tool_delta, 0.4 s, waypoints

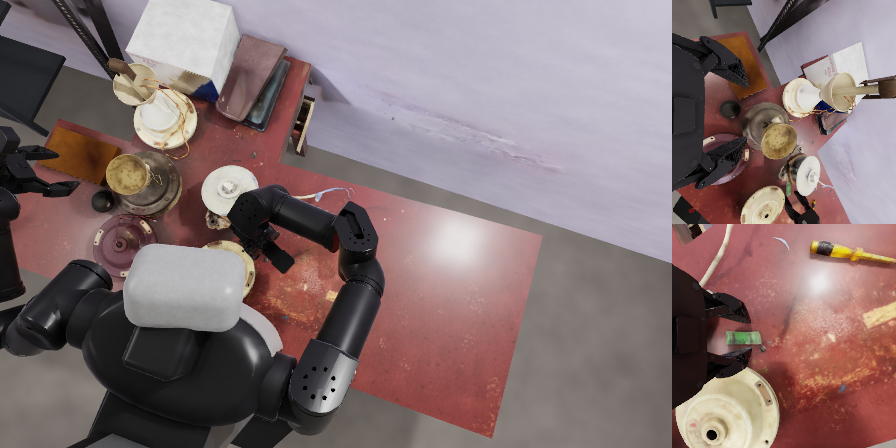R -207 1287 210, 0 100 1, -68 1 -74, 48. L -681 1079 377, 43 83 36, 66 -1 -75, 92. Camera 1307, 0 98 21, 100 0 0

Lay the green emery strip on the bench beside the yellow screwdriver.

R500502505500500500501
